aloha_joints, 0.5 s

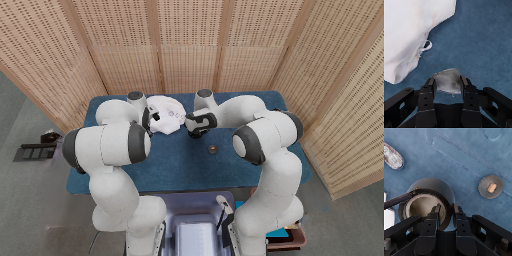R joints 16 19 8 -126 -3 144 31, 506 -24 107, -1 1 -100, -77 -64 0, 18. L joints 5 5 -2 -143 0 148 11, 473 281 125, 0 0 -100, -79 -61 0, 35. Camera -159 49 1166, 54 -2 -84, 0 -100 2
[0.093, 0.091, -0.029, -2.487, 0.004, 2.576, 0.192, 0.41, 0.276, 0.324, 0.138, -2.200, -0.053, 2.515, 0.540, 0.21]

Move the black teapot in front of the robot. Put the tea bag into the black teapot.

[0.093, 0.093, -0.029, -2.487, 0.004, 2.576, 0.192, 0.00, 0.373, 0.254, 0.171, -2.315, -0.071, 2.564, 0.717, 0.00]
